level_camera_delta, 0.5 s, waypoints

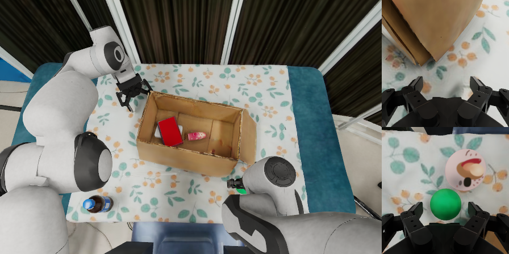R 195 787 70, 0 100 0, -100 0 0, 80. L -224 805 413, 27 85 -45, -85 0 -52, 85. Camera 839, -1 93 36, 100 1 0

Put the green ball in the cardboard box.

R499515500500500500496 L500500500
